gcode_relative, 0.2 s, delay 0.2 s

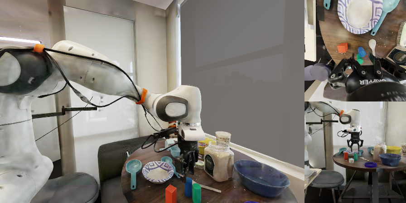R 528 -113 78, -2 0 -100, 95 32 -1, 58. Camera 216 -460 400, 43 90 -7, 90 -44 -2

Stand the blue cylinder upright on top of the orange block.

G91 G1 X0.2 Y0.0 Z-5.7 A0.0 B0.0 C0.0 S57.8
